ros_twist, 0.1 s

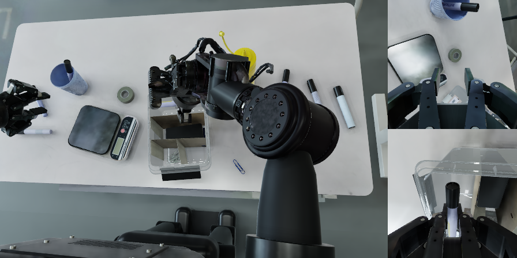R 417 -18 125, 12 36 -92, -98 -10 -17, 16. L 374 308 237, 47 -22 -85, 74 -42 52, 38. Camera 161 -193 851, 24 17 -95, 7 -98 -16

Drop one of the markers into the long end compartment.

right_twist: {linear: {x: -0.001, y: -0.001, z: -0.004}, angular: {x: 0.00, y: 0.00, z: 0.00}}
right_gripper: {position: 0.000}
left_twist: {linear: {x: 0.000, y: -0.005, z: -0.001}, angular: {x: 0.00, y: 0.00, z: 0.00}}
left_gripper: {position: 0.039}
